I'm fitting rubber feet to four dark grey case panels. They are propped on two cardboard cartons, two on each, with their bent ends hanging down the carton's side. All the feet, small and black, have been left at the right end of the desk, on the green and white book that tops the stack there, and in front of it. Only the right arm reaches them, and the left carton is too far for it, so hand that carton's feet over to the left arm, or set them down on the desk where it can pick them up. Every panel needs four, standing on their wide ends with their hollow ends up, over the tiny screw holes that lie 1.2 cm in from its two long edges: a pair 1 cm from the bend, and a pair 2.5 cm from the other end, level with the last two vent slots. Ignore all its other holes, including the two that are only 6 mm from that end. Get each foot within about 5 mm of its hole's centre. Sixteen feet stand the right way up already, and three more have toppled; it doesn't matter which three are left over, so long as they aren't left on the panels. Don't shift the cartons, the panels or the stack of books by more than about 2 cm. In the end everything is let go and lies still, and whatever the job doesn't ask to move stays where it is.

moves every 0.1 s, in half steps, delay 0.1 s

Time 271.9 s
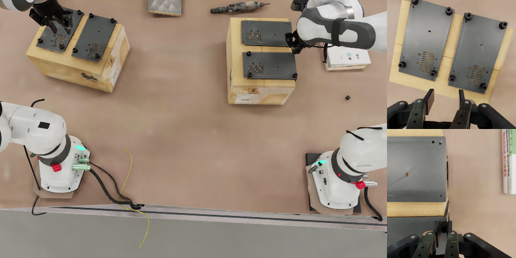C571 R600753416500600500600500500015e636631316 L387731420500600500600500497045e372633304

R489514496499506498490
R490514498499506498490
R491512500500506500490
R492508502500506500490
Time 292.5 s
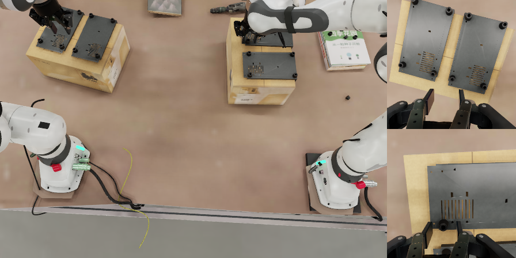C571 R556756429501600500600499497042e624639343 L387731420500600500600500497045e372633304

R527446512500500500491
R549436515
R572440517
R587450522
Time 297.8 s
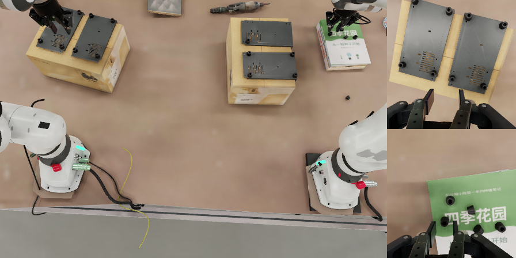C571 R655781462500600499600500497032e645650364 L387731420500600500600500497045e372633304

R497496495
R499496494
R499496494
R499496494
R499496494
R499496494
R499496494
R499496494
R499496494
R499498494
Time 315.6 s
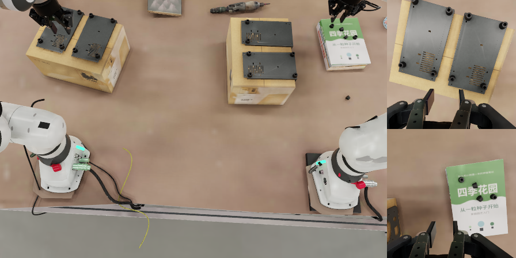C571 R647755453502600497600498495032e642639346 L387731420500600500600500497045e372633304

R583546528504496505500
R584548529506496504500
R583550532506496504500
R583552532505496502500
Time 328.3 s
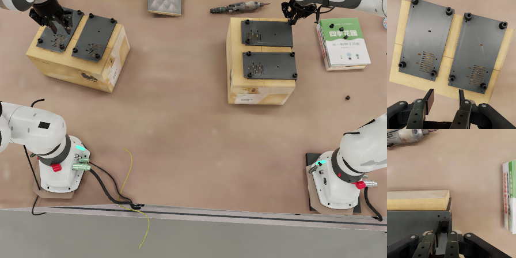C571 R599753449498600499600502499015e633638345 L387731420500600500600500497045e372633304

R499522516502504495490
R500518515502504495490
R500514513502506495490
R501510513500506496490
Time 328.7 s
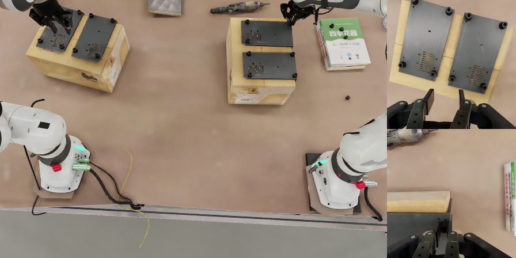C571 R599755450498600500600502499015e633639346 L387731420500600500600500497045e372633304

R502510510500506496490
R502508510500504496490
R502508510500504496490
R501508511500504496490
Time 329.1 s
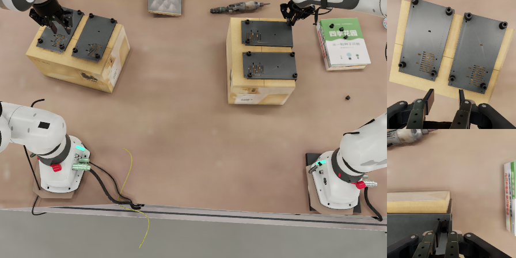C571 R599755450498600500600502499015e633639346 L387731420500600500600500497045e372633304

R499506512
R498502510
R499500507
R500498504
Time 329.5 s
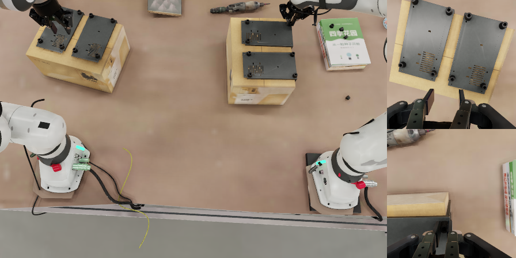C571 R599756451500600500600500497015e632640347 L387731420500600500600500497045e372633304

hold
hold
hold
R503498497
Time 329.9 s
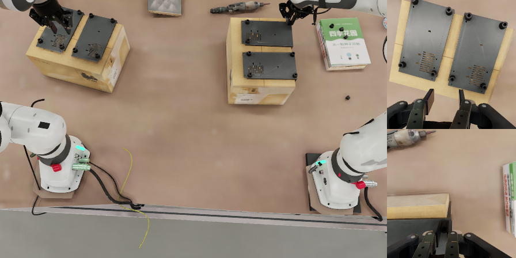C571 R599756451500600500600500497015e632640348 L387731420500600500600500497045e372633304

R503500497
R503500497
R503500497
R503500497
R503500497
R503500497
R503500497
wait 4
R499498498500500500528
R500498500500500500528
R500498500500500500527
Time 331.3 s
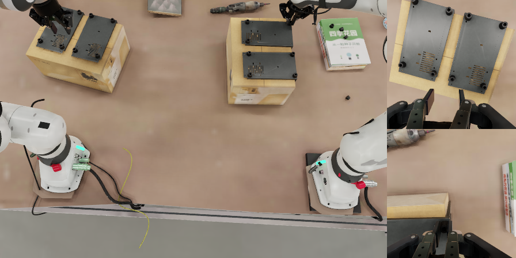C571 R599756451500600500600500497020e632640348 L387731420500600500600500497045e372633304

R500498500500500500519
R500498500500500500511
hold
hold
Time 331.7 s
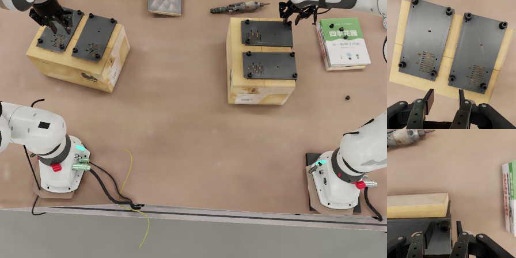C571 R599756451500600500600500497043e632640348 L387731420500600500600500497045e372633304

hold
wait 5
R503480501500500500489
R507462501500500500489
R526446508500500500491
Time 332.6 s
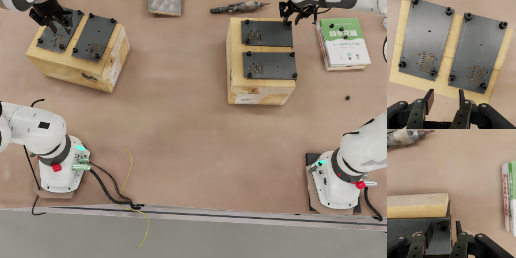C571 R599755451500600499600500497037e633640348 L387731420500600500600500497045e372633304

R544438515
R567454522
R585472527
R588492528
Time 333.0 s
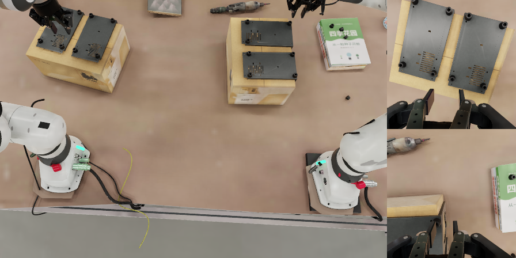C571 R606747454501600500600499496032e634639345 L387731420500600500600500497045e372633304

R589510530
R584522529
R577530533
R574542536
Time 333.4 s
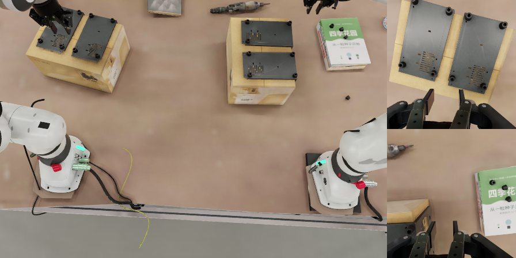C571 R620747457502600500600498495032e637639346 L387731420500600500600500497045e372633304

R572552542
R569556545502496504500
R566562549504496505500
R567564550504496505500
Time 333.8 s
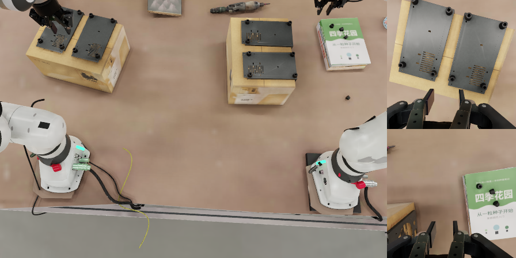C571 R633752460502600498600498496032e639641350 L387731420500600500600500497045e372633304

R566564549504496505500
R567566550504496505500
R567568550504498505500
R563570550505498506500
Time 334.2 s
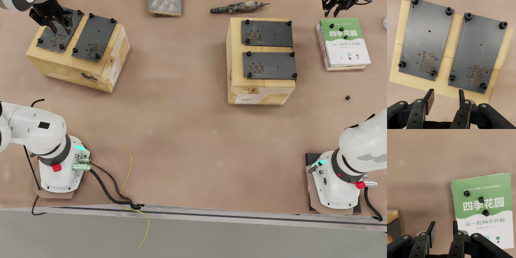C571 R644759464503600498600497496032e641644356 L387731420500600500600500497045e372633304

R557572547505498506500
R549570544505498506500
R535562539505498506500
R525556535505498506500
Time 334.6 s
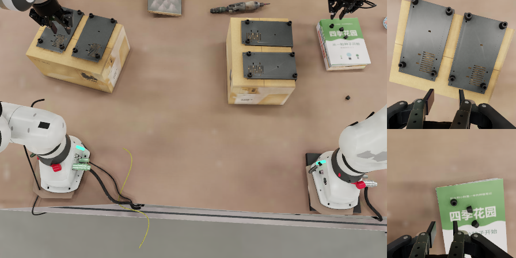C571 R653768467503600498600497496032e644648362 L387731420500600500600500497045e372633304

R517550532505498506500
R512544530505498506500
R510540526504498505500
R507536525506498504500
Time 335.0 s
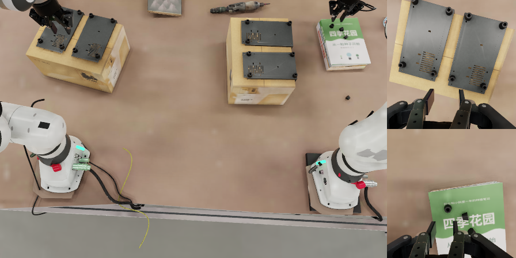C571 R657773469502600497600498496032e645651365 L387731420500600500600500497045e372633304

R505534524507498506500
R504534522507498506500
R503532521505498506500
R502530519504498505500
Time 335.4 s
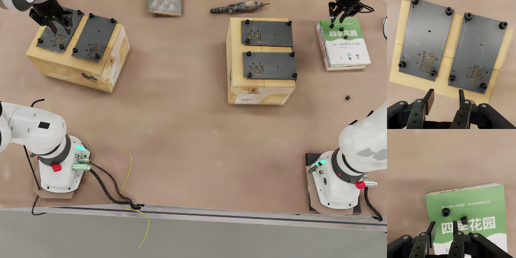C571 R658776470502600497600497497032e646653367 L387731420500600500600500497045e372633304

R500528520504500505500
R499524518507500506500
R499522518507500506500
R499518516507500506500
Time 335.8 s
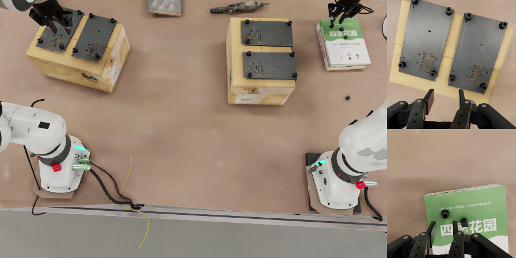C571 R658778470502600497600498497032e646654368 L387731420500600500600500497045e372633304

R499516516506500504500
R498516514504500505500
R498516514504500505500
R499514512504498505500
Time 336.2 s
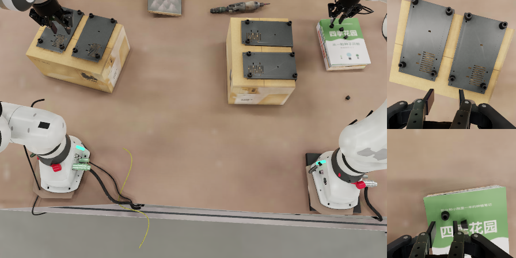C571 R658779471502600498600498497032e646654368 L387731420500600500600500497045e372633304

R500510509
R499506507
R497500503
R496498502
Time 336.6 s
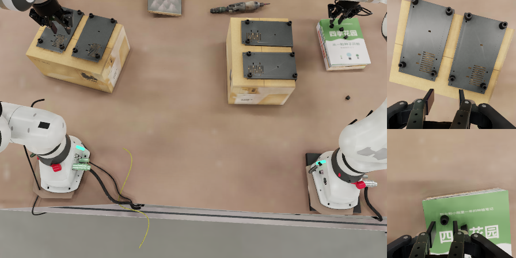C571 R658781472501600500600499497032e647655369 L387731420500600500600500497045e372633304

R496496500
hold
hold
hold
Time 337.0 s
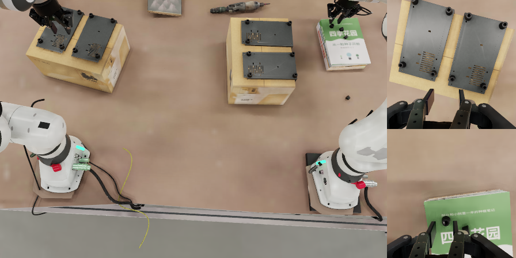C571 R658780472500600500600500498032e647655369 L387731420500600500600500497045e372633304

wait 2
R501510497
R501518497
R501522497
R499526498
R500526500
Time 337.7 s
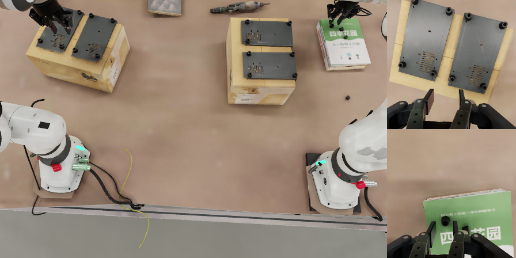C571 R658782472500600499600500497032e647656370 L387731420500600500600500497045e372633304

R500526500
R501524502
R501522502
R501518502
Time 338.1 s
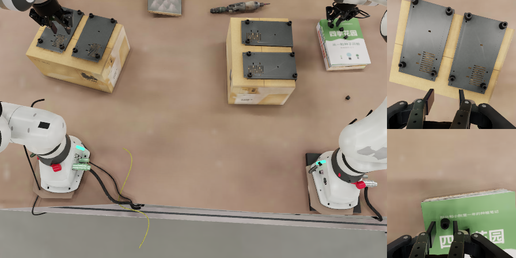C571 R658785472500600499600500497032e647657371 L387731420500600500600500497045e372633304

R501514502
R501510502
R501506502
R499506503
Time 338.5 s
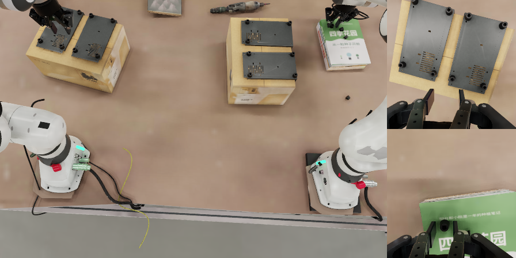C571 R658786472500600499600500497032e647658372 L387731420500600500600500497045e372633304

R498504501
hold
hold
hold
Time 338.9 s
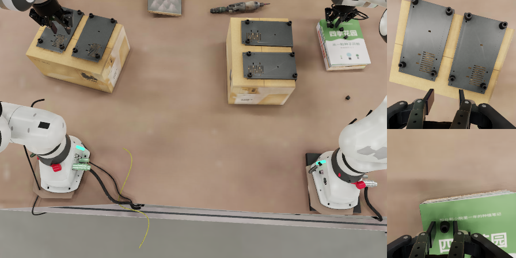C571 R658787472500600500600500497032e647658372 L387731420500600500600500497045e372633304

hold
hold
R501500497500500500468
R501500497500500500468
R501500497500500500470
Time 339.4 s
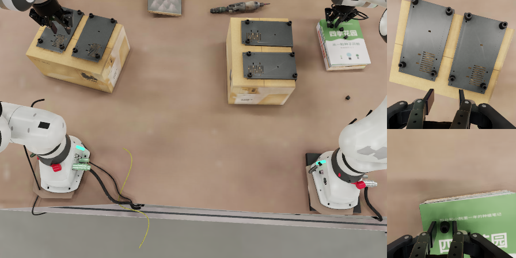C571 R658787472500600500600500497025e647658372 L387731420500600500600500497045e372633304

R501500497500500500480
R501500497500500500484
R501500497500500500484
R501500497500500500484
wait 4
R497480497
R493460494
R483436486
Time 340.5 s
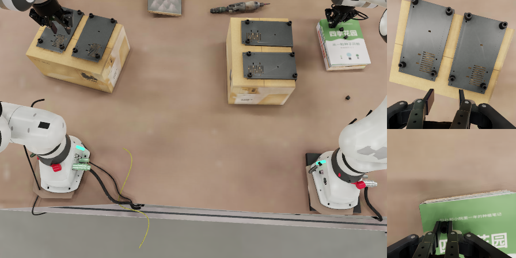C571 R658787472500600500600500498015e647657371 L387731420500600500600500497045e372633304

R470418474
R444400451
R425392433
R409392417496504500490
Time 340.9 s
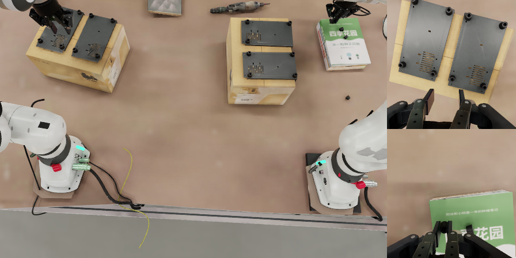C571 R654777471500600502600500499015e646653367 L387731420500600500600500497045e372633304

R402394407495506498490
R399402401495506498490
R401406400495506498490
R403412399495506498490
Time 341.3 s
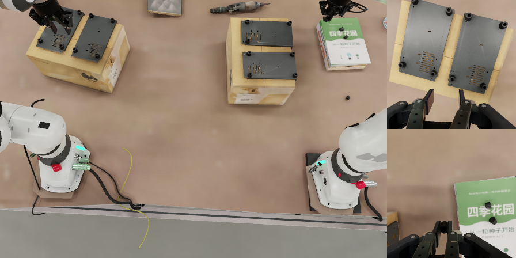C571 R639764462499600502600501500015e641643355 L387731420500600500600500497045e372633304

R406414400496506495490
R415424407496506495490
R423434414496506495490
R434444425496506495490
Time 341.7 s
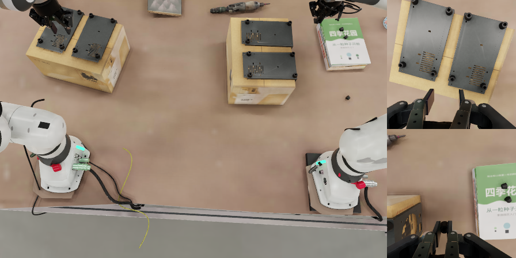C571 R624753451498600501600502500015e638637342 L387731420500600500600500497045e372633304

R438454427497508497490
R437462430497508497490
R432474428497508497490
R427482428497506497490
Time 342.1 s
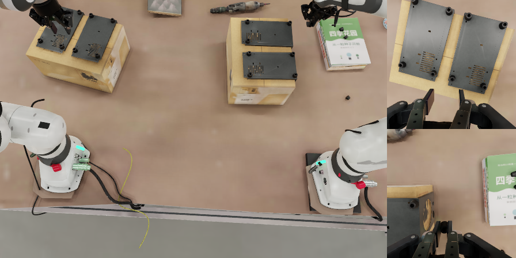C571 R614748442499600501600501500015e637634334 L387731420500600500600500497045e372633304

R431496431497506497490
R438506438498506496490
R453508451498508496490
R464514466501508497490
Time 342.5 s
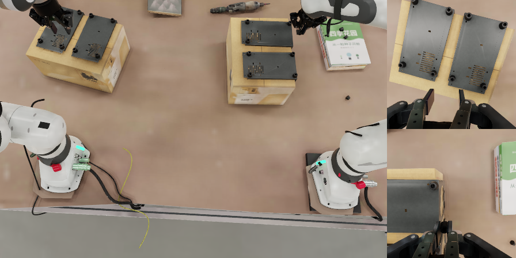C571 R604749433499600499600501501015e636633329 L387731420500600500600500497045e372633304

R475516479502508499490
R482516484502508499490
R483512488502506499490
R485510491502506499490
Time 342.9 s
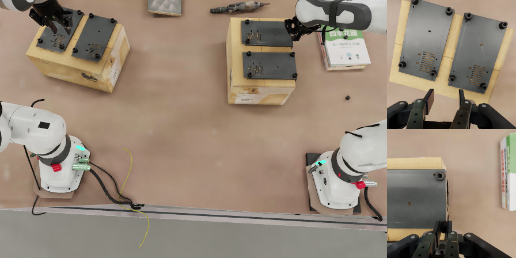C571 R600752429500600499600500500015e635633328 L387731420500600500600500497045e372633304

R487510495502506499490
R488512497502506499490
R488510499502506499490
R489510501500506500490
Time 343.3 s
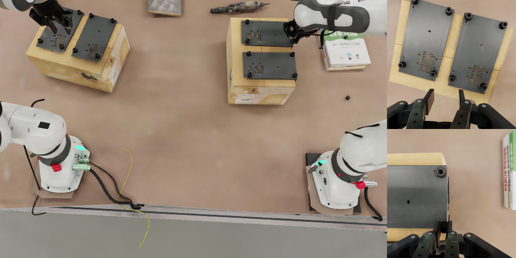C571 R600755428500600500600500500015e635633328 L387731420500600500600500497045e372633304

R488510503499506498490
R489506505499506498490
R487504506500506500490
R488500508502506499490
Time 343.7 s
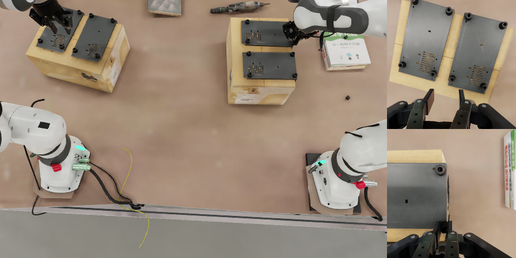C571 R600756428500600499600500500015e635633329 L387731420500600500600500497045e372633304

R490498507502506499490
R489498505499506498490
R489498505499506498490
R491498504
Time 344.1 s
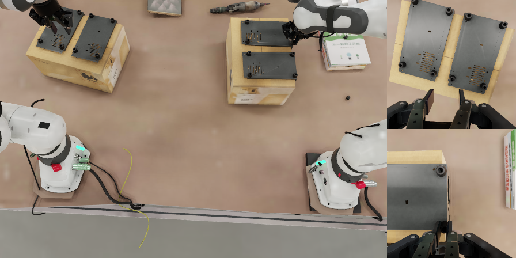C571 R599756428500600500600500499015e635633329 L387731420500600500600500497045e372633304

R494498505
R499498507
R502498508
R504498505
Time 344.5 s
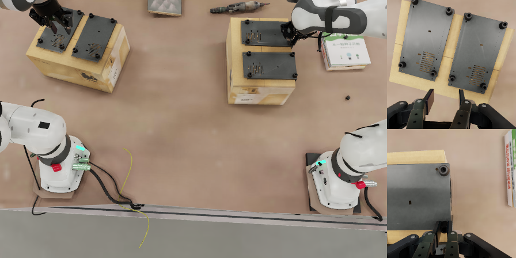C571 R598756428499600500600501497015e634633329 L387731420500600500600500497045e372633304

R505500502
R506500499
R505498497
R505498497
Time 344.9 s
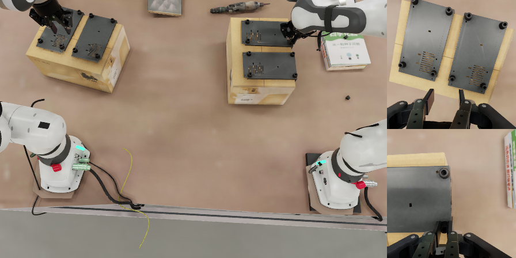C571 R598756429500600500600500497015e634633330 L387731420500600500600500497045e372633304

R503498497
hold
hold
hold
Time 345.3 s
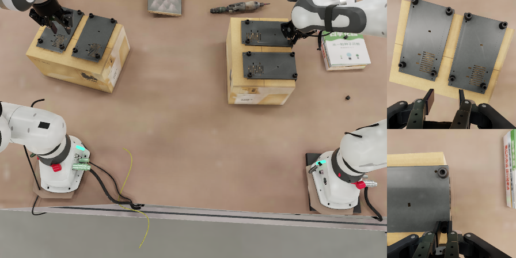C571 R598756429500600499600500497015e634633330 L387731420500600500600500497045e372633304

hold
R500498500500500500528
R500498500500500500528
R500498500500500500527
R500498500500500500519
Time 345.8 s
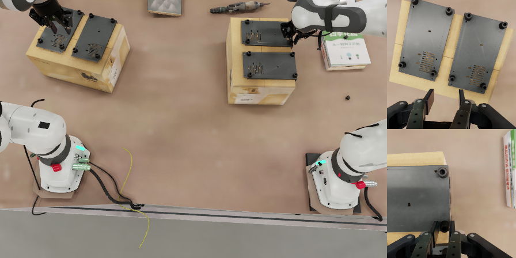C571 R598756429500600499600500497028e634633330 L387731420500600500600500497045e372633304

R499500498500500500511
hold
hold
hold
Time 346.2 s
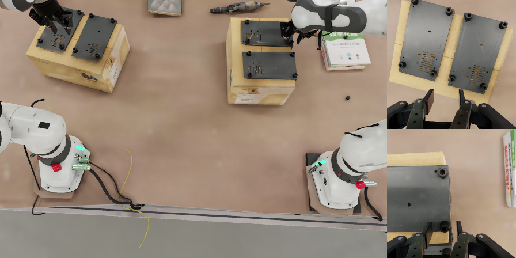C571 R598756428500600499600500497043e634633330 L387731420500600500600500497045e372633304

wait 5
R498480496
R497462495
R490436487
R482416480
R465398463
R452386449
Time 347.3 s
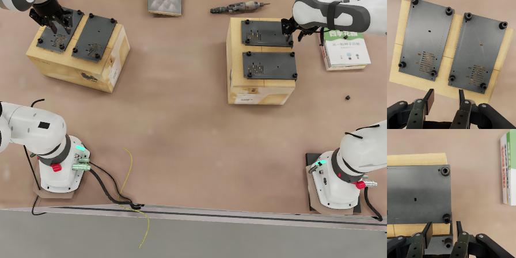C571 R597749427501600499600499498043e635633325 L387731420500600500600500497045e372633304

R440380437
R435378431
R438396432
R442416436
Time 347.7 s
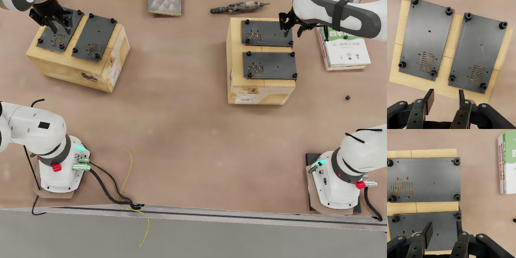C571 R590731419502600499600498498043e636631315 L387731420500600500600500497045e372633304

R444444440
R445466444
R452480454
R457496460
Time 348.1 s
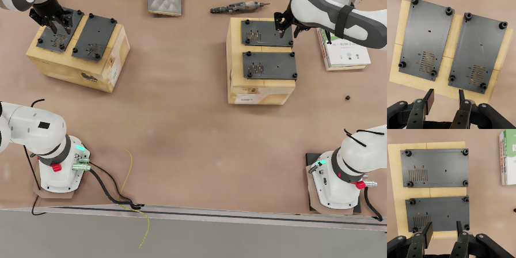C571 R582722410502600500600498498043e637631307 L387731420500600500600500497045e372633304

R464506466
R471512470
R476514471
R483516477
